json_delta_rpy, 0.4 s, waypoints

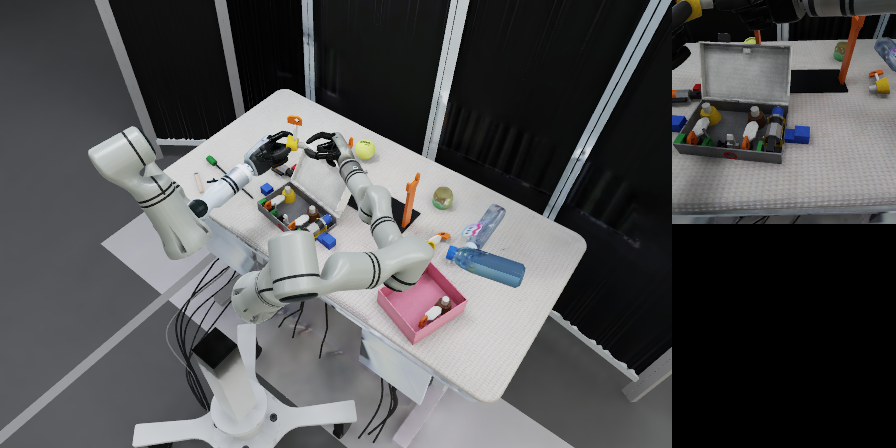R 419 122 244, -48 86 18, 87 49 -4, 28, tips -16 97 110, -32 121 134, -29 87 77, -41 86 60, -60 81 54. L 396 161 248, 38 -64 67, 87 48 -3, 41, tips 19 91 117, 42 124 140, 36 84 80, 49 85 63, 64 81 53. Camera -328 -574 1150, 50 40 -77, 63 -78 0

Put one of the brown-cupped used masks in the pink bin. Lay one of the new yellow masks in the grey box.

{"right": {"position": {"x": -7.6, "y": 13.1, "z": 2.6}, "rotation": {"roll": 0.1, "pitch": 0.2, "yaw": 0.0}, "grip": 0.33, "thumb": {"thumb_x": 0.3, "thumb_y": 0.5, "thumb_z": -0.9}, "index": {"index_x": 0.0, "index_y": -0.2, "index_z": -0.1}}, "left": {"position": {"x": 0.0, "y": 0.0, "z": -0.2}, "rotation": {"roll": 0.0, "pitch": 0.1, "yaw": -0.1}, "grip": 0.00, "thumb": {"thumb_x": 0.1, "thumb_y": -0.1, "thumb_z": 0.2}, "index": {"index_x": 0.0, "index_y": -0.2, "index_z": 0.0}}}
